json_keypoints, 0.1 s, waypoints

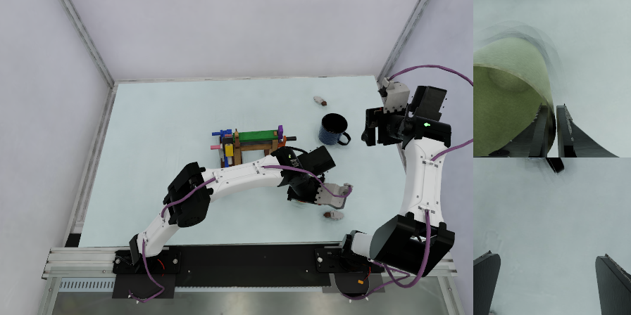R 309 -375 230, 69 12 -71, 17 -99 0, 62. L 169 -174 92, -5 -44 -90, -92 37 -13, 4. Camera -185 7 961, 50 2 -87, 0 -100 -3
{"right": {"points": [226.4, -389.7, 315.1, 302.5, -334.9, 229.8, 316.4, -415.3, 229.7]}, "left": {"points": [175.5, -120.7, 199.9, 158.1, -169.4, 90.9, 179.8, -178.2, 93.9]}}

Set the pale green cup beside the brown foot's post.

{"right": {"points": [227.0, -389.7, 315.2, 302.8, -334.6, 229.8, 317.0, -414.9, 229.6]}, "left": {"points": [174.6, -121.0, 200.0, 159.7, -170.1, 91.1, 178.1, -177.5, 93.8]}}
